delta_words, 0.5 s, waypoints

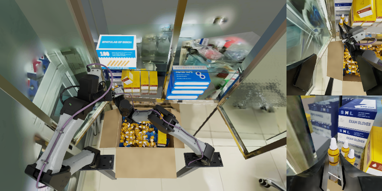R -198 865 616, -45 -17 88, 89 -2 45, 21. L -217 650 448, -2 56 83, 100 2 1, 87. Camera 958, 0 83 55, 100 0 0

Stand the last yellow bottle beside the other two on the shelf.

R left 4 down 10 away 13 tipnear 1 close 14 L right 0
